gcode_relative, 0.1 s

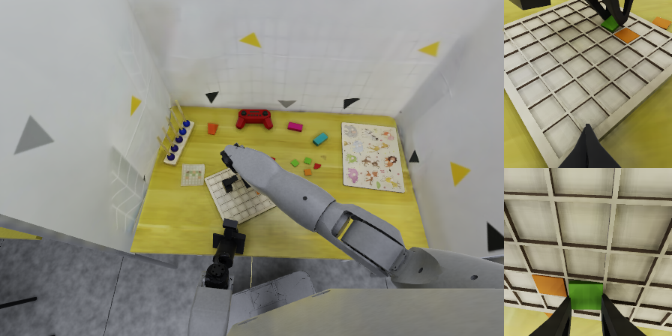R 518 -84 25, -11 -30 -95, 98 13 -16, 24. L 389 38 23, 74 -43 -51, -50 -86 -1, 0. Base. Head -17 64. Camera 178 37 886, 42 -13 -90, -31 -95 -1

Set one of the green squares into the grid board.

T1 G91 G1 X0.0 Y-0.5 Z-1.4 A0.0 B0.0 C0.0 S39.2
